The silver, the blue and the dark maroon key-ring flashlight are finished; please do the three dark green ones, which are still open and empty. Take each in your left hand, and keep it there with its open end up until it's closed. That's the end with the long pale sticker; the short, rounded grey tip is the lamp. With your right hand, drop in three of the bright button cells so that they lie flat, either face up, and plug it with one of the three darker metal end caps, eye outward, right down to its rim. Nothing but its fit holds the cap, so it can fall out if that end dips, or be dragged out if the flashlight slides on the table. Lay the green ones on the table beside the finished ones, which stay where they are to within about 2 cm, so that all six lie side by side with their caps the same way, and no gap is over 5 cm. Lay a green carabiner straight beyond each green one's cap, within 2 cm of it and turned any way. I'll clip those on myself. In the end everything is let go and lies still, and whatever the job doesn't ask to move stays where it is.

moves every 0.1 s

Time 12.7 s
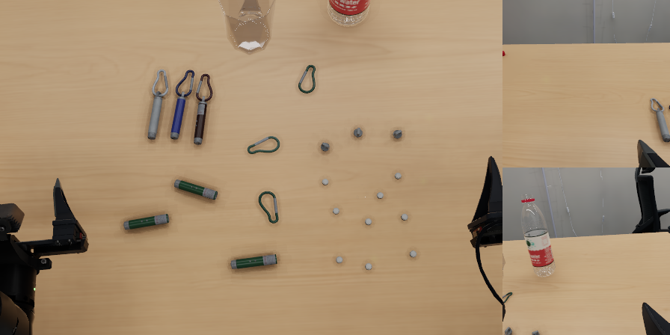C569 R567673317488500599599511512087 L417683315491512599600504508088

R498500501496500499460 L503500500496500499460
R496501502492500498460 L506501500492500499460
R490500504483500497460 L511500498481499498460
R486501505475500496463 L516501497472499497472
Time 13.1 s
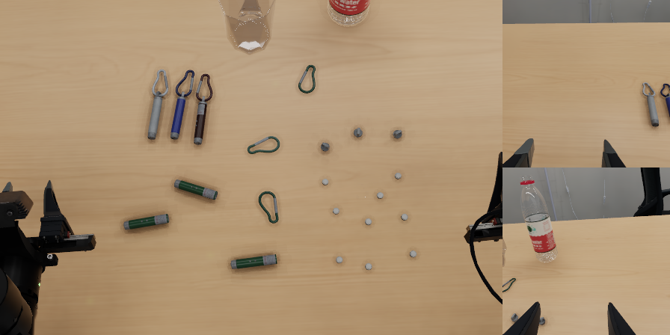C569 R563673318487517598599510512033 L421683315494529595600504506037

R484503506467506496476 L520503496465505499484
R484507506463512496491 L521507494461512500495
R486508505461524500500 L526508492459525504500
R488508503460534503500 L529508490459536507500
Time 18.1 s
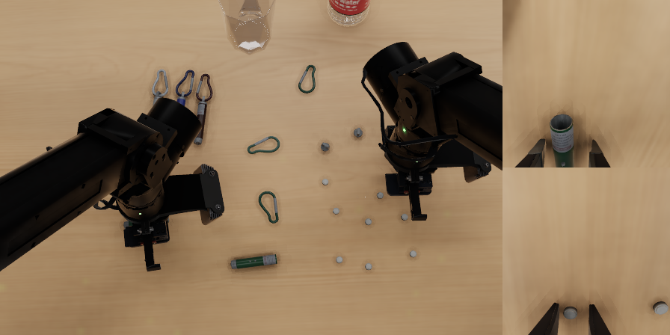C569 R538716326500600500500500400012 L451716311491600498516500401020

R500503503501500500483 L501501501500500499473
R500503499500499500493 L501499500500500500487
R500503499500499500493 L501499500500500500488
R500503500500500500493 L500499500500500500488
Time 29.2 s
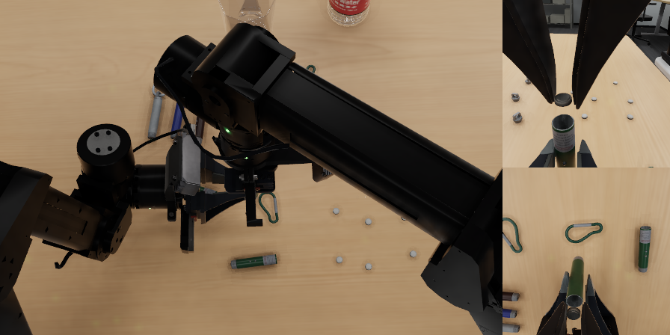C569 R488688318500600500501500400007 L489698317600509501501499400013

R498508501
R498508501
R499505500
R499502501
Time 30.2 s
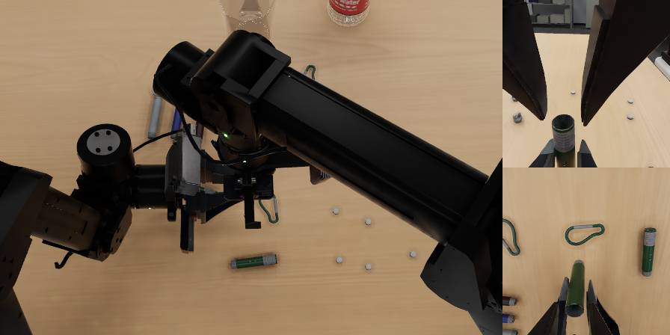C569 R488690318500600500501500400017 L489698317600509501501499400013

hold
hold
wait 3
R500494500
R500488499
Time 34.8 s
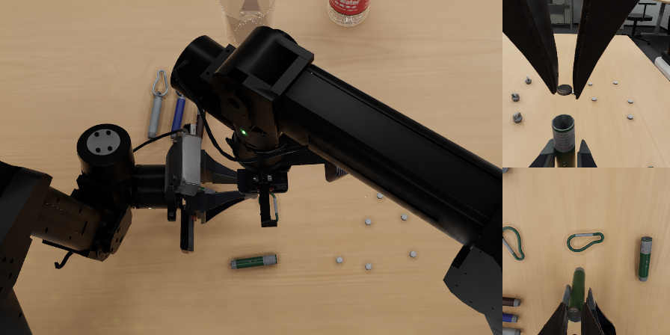C569 R490689318499600501502501400007 L489698317600509501501499400013

R485498500
R496498500
R499496500
R500495500
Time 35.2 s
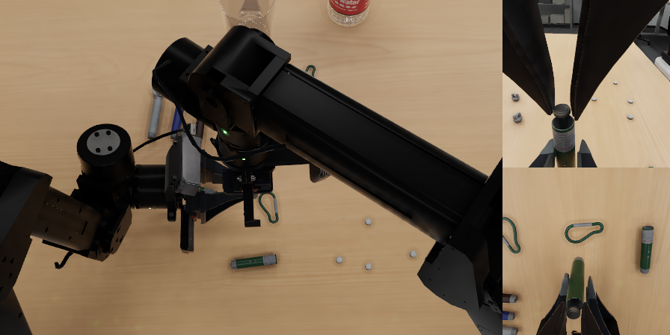C569 R488689318500600500501500400007 L489698317600509501501499400013

R500495500
R500496500
R500496500
R500497500
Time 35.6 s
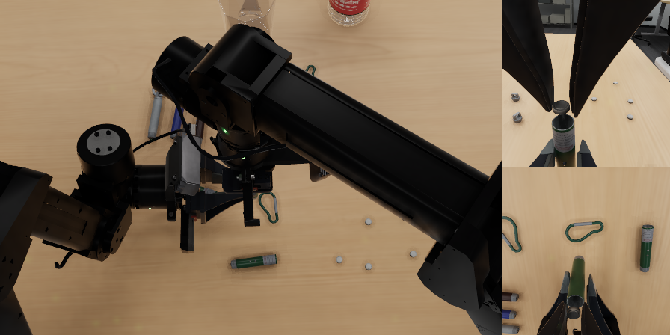C569 R488688318500600500501500400007 L489698317600509501501499400013

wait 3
R500501500
R500503500
R500505500
R499505501
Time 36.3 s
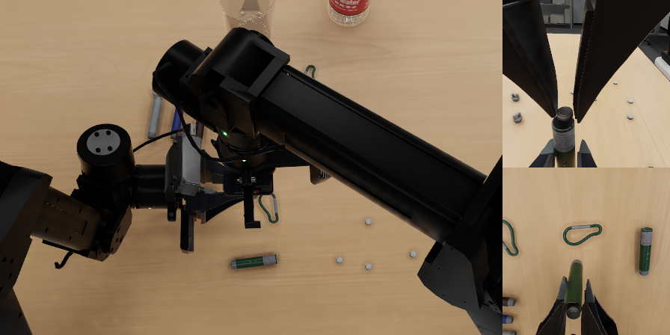C569 R488690318501600499501499400007 L489698317600509501501499400013

R499502501
hold
hold
hold
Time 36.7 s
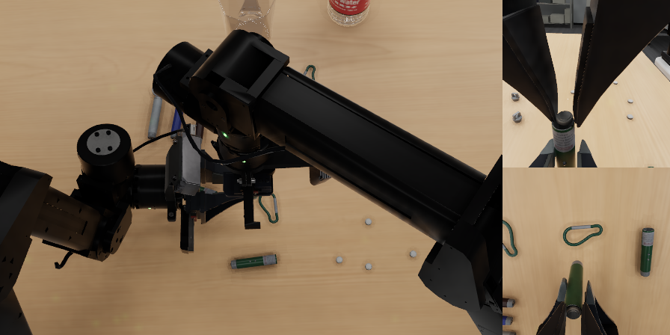C569 R488691318500600499501499400007 L489698317600509501501498400013

R500499501501500501514
R500499501501500501513
R500499501501500500510
hold
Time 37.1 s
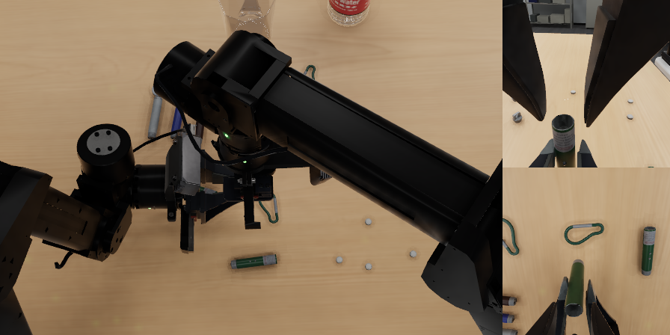C569 R488690318500600500501500400020 L489698317600509501501498400013

hold
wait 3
R500499500
R500494500
R500489500
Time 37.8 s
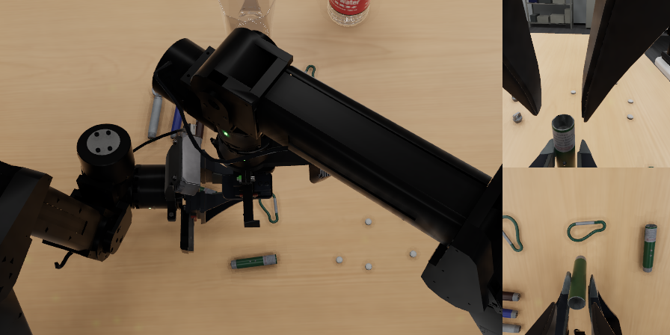C569 R487688318499600501501501400020 L489698317600509501501498400013

R507493502499494500500
R513501505499488499500
R529502517500471498500
R541499526501456499500
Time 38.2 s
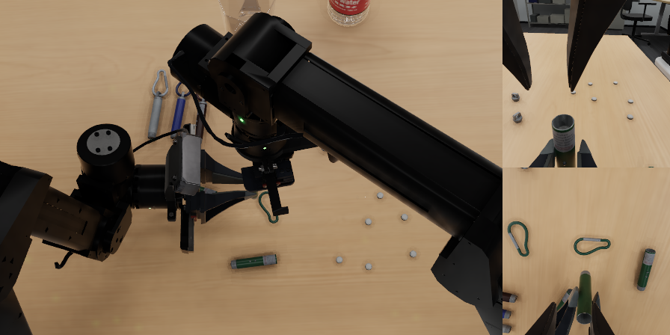C569 R494688322500600500523500403020 L489698317600509501501498400013

R551502533501445499500
R554506535501439499500
R552522534501437500500
R551536534501437500500
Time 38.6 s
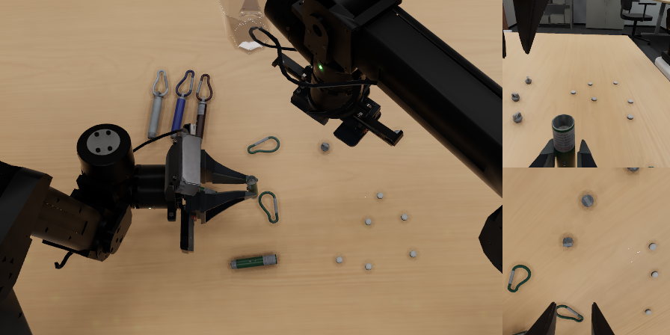C569 R516693336501600499581498441020 L489698317600509501501498400013

R538546528501450500500
R525548523502461501500
R509541513502477501500
R502533507501489501500
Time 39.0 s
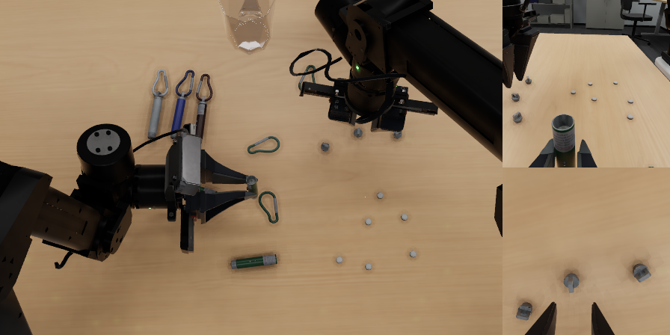C569 R525709342501600500598499478020 L489698317600509501501498400013

R498521503501496501500
R498514503
R499508502
R500505501
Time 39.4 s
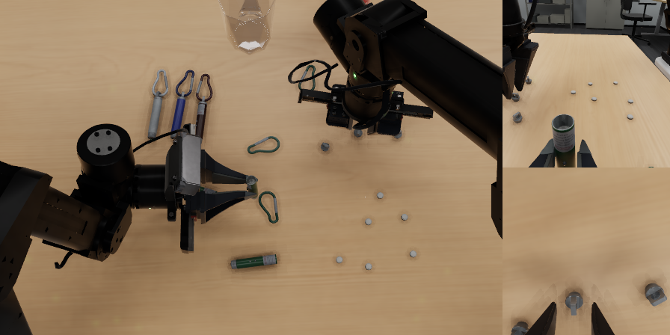C569 R525713343500600501598500480020 L489698317600509501501498400013

R500504500
R500504500
R500503500
R500503500
R500503500
R500502500
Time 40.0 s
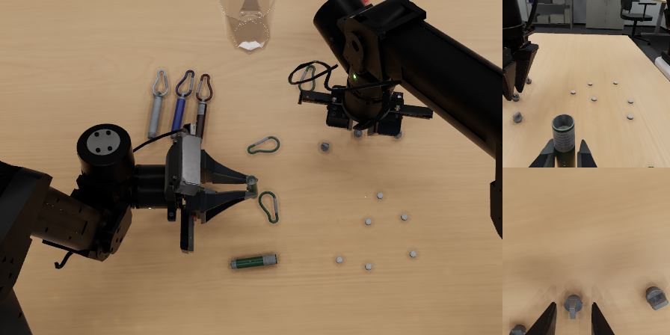C569 R525714343500600501598500481020 L489698317600509501501498400013

hold
hold
hold
R500500500499500501479
R500500500500500500479
